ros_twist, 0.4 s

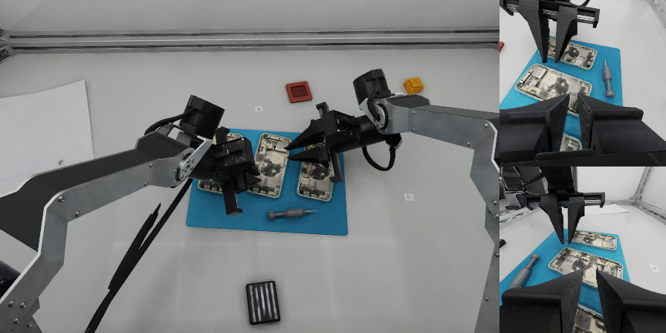R 406 -68 44, -4 86 -51, 100 8 5, 21. L 349 8 48, 13 -65 -75, -99 -15 -4, 15. Camera 106 23 636, 41 0 -91, -1 -100 0

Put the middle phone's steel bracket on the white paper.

right_twist: {linear: {x: 0.000, y: 0.000, z: 0.000}, angular: {x: 0.00, y: 0.00, z: 0.00}}
right_gripper: {position: 0.020}
left_twist: {linear: {x: -0.003, y: -0.032, z: -0.009}, angular: {x: 0.00, y: 0.00, z: -0.07}}
left_gripper: {position: 0.015}
